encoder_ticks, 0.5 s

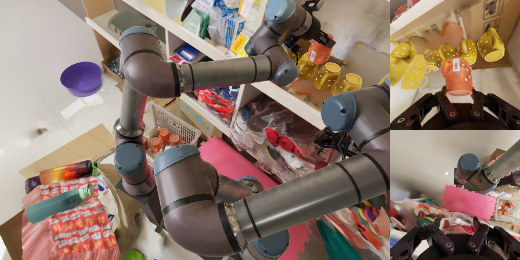R joints 45 -125 105 -70 -90 -45, 253 -344 1077, 0 0 -100, -1 100 0, 88. L joints 44 -72 76 -151 -85 -6, 667 -185 1184, 65 -54 -53, 62 78 -5, 65. Camera -248 -144 1723, 49 28 -82, 49 -87 0
2563,628,3245,1255,1022,1539,88,2550,1225,2916,328,1082,1982,65

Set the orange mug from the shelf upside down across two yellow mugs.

2563,628,3245,1255,1022,1539,88,2604,1346,2719,503,908,2160,24
